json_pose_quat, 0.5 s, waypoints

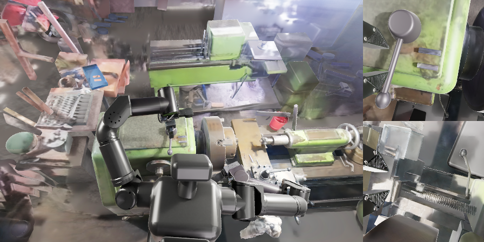R 249 -280 -137, 12 -15 -98, 91 42 4, 30. L 411 110 107, -1 0 -100, -96 -29 2, 39. Camera -200 23 1154, 56 2 -83, 7 -100 2
{"right": {"position": [0.249, -0.280, -0.137], "rotation": [0.088, 0.536, 0.839, -0.031], "gripper": 0.030}, "left": {"position": [0.411, 0.110, 0.107], "rotation": [0.006, 0.804, -0.594, -0.005], "gripper": 0.039}}

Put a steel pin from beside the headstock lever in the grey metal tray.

{"right": {"position": [0.310, -0.158, 0.001], "rotation": [0.063, 0.514, 0.855, -0.030]}, "left": {"position": [0.402, 0.195, 0.116], "rotation": [0.006, 0.836, -0.549, -0.005], "gripper": 0.040}}
